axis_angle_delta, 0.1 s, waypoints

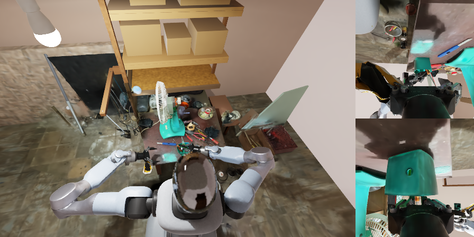R 476 19 87, 29 93 -23, -96 29 0, 17. L 377 181 140, 26 -87 -42, 96 29 1, 103. Camera -117 61 1216, 62 -2 -78, -1 -100 2

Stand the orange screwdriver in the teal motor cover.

right position: 0.1 -0.1 -0.1; gripper: 0.0
left position: 0.0 0.0 0.0; rotation: -0.86 -0.35 -0.37 0.1; gripper: 10.3
